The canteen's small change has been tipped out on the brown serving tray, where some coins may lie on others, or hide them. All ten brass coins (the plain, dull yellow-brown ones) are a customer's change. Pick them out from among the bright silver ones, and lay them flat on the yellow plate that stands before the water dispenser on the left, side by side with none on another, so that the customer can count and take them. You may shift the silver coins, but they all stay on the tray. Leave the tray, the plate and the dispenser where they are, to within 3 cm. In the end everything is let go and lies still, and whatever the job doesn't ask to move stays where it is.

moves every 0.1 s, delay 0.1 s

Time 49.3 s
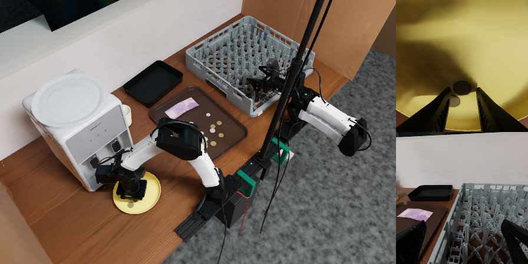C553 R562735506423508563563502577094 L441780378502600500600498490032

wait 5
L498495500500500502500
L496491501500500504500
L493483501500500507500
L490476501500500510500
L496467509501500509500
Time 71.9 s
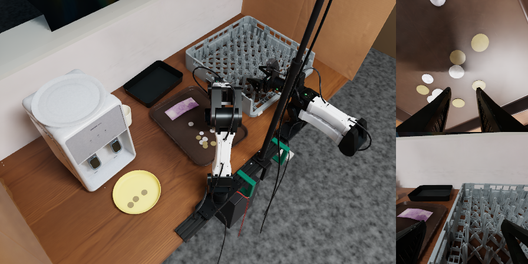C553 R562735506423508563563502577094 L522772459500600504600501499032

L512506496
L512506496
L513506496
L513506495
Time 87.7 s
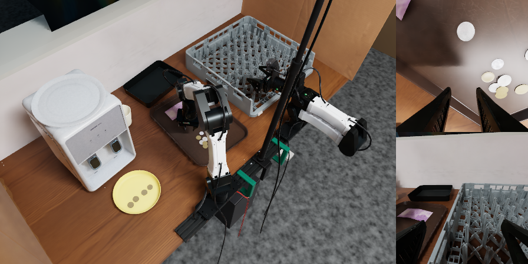C553 R562735506423508563563502577094 L493769455499600502600502490032

L521494534502498500500
L520494531
L526497526
L531500523
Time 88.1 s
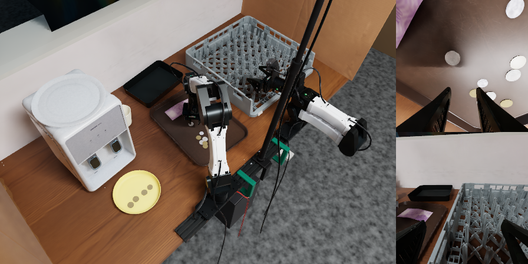C553 R562735506423508563563502577094 L499770464499600502600501491032

L535502523502499499500
L527500519
L522499515503498500500
L521498513504498500500
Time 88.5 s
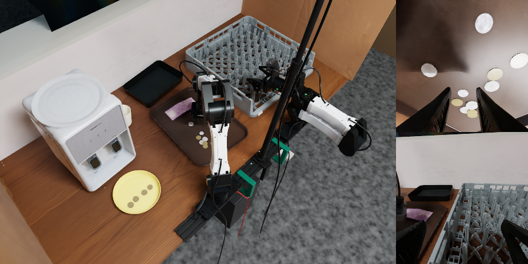C553 R562735506423508563563502577094 L508773467500600499600500491032

L522499511504499500500
L520501507
L517502503
L514502500
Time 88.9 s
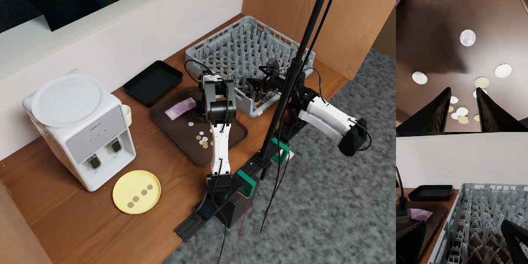C553 R562735506423508563563502577094 L512773470499600503600501492032

L513502499
L513503500
L514503499
L514503499
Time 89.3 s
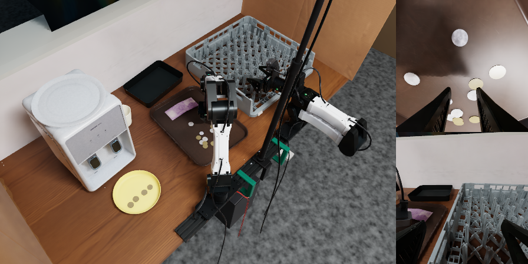C553 R562735506423508563563502577094 L515774469499600503600501492032

L512502499
L509500500
L507499501
L506499501
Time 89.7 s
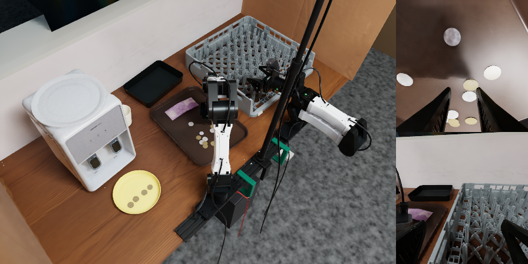C553 R562735506423508563563502577094 L517775469499600503600501493032

L506499501
L506499501
L505499501
L503499501
hold
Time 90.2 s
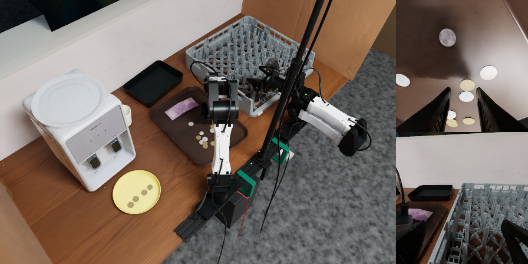C553 R562735506423508563563502577094 L518775469499600503600501492032

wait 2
L500504498499500500500
L500508496497500500500
L501508495
L500511494496500500500
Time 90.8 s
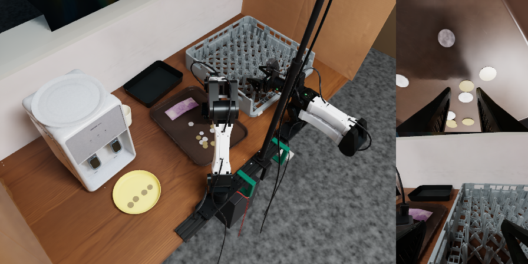C553 R562735506423508563563502577094 L518776469499600502600501492032

L500511494496500500500
L500512494496500500500
L500512494496500500500
L499511495496500500500
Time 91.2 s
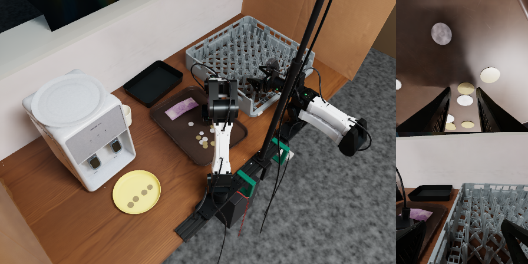C553 R562735506423508563563502577094 L518779468500600499600500492032

L499509496
L500508497
L499509496
L499509496
L500509496497500500500
L500509496
L499509496
L500509496
L499509496
L499509496
L500509496
L500509496497500500495
L499509496497500500495
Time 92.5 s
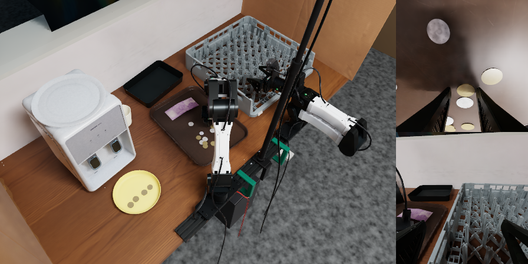C553 R562735506423508563563502577094 L519780467500600498600500492031

L499509496497500500492
L498509496497500501492
L497509496497500501494
L496509496497500501500
